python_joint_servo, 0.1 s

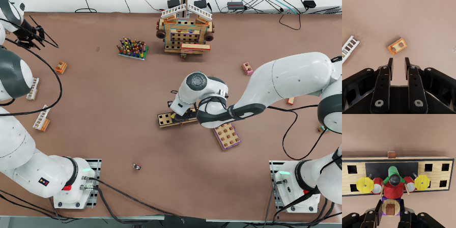R joints 37 29 22 -118 -27 153 -112, 325 28 68, 10 14 -99, -19 97 12, 31. L joints -28 19 50 -114 -21 129 -8, 583 708 210, 8 1 -100, 64 -77 5, 23. Camera -49 58 1044, 33 1 -95, 1 -100 -1
right.servo_j([0.644, 0.514, 0.382, -2.052, -0.473, 2.673, -1.959])
right.gripper.move(0.031)
left.servo_j([-0.494, 0.334, 0.873, -1.996, -0.362, 2.255, -0.144])
left.gripper.move(0.023)

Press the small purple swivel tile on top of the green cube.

right.servo_j([0.654, 0.553, 0.377, -1.997, -0.476, 2.645, -1.967])
right.gripper.move(0.000)
